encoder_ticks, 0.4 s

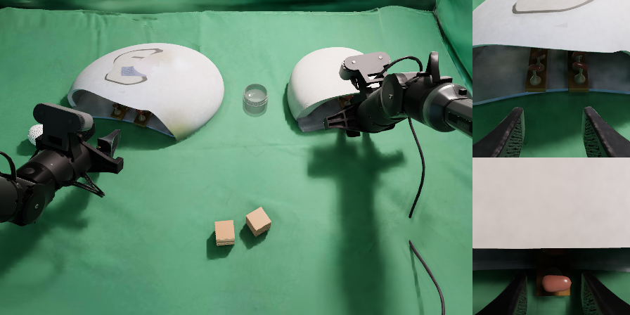R joints 6 117 -72 3 25 -9, 453 -241 21, 40 6 -92, 18 -98 2, 37. L joints -8 104 -35 14 -36 -1, 411 216 62, 84 -28 -47, -33 -94 -2, 41. Camera -1 -13 681, 50 0 -86, -1 -100 0
2121,3381,1233,2086,2331,1948,37,1956,3232,1646,2208,1643,2035,41

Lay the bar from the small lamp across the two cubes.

2120,3384,1232,2088,2327,1945,37,1937,3050,1688,2224,1908,1961,42
